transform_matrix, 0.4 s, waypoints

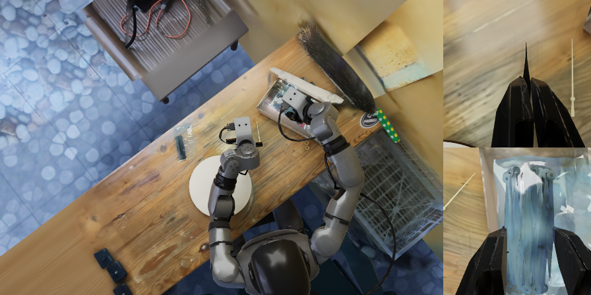R 391 -203 92, 32 24 -92, 58 -82 -2, 37. L 368 -32 55, 50 -9 -86, -16 -99 1, 5. Camera 291 63 1175, 5 -2 -100, -30 -95 0
right matrix: 0.750 0.579 0.320 0.391 0.525 -0.815 0.244 -0.203 0.402 -0.015 -0.915 0.092; gripper: 0.037
left matrix: 0.854 -0.158 0.496 0.368 -0.131 -0.987 -0.089 -0.032 0.504 0.011 -0.864 0.055; gripper: 0.005

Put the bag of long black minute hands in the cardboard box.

right matrix: 0.747 0.581 0.323 0.390 0.531 -0.814 0.236 -0.218 0.400 -0.005 -0.916 0.061; gripper: 0.032
left matrix: 0.885 -0.162 0.436 0.361 -0.148 -0.987 -0.067 -0.057 0.441 -0.005 -0.897 0.024; gripper: 0.001
